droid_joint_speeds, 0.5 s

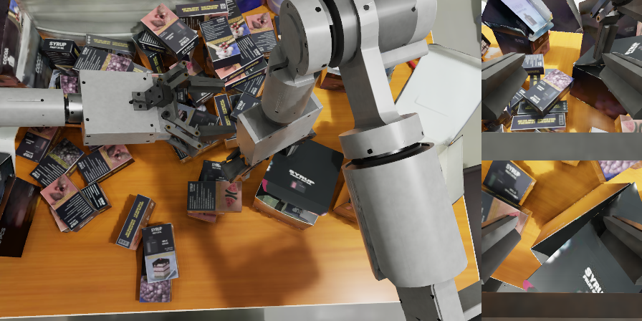R joints 154 -100 -77 -49 -8 109 -11, 523 -140 131, 0 0 -100, 48 -88 0, 72. L joints -6 89 87 -50 84 58 131, 592 -74 187, 16 -90 -40, -98 -18 1, 65. Camera 353 -82 728, 28 -3 -96, -2 -100 2

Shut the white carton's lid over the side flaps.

[-0.08, -0.02, -0.02, 0.01, 0.01, -0.09, 0.02, 0.01, 0.00, 0.00, 0.00, 0.00, 0.00, 0.00, 0.00, 0.10]
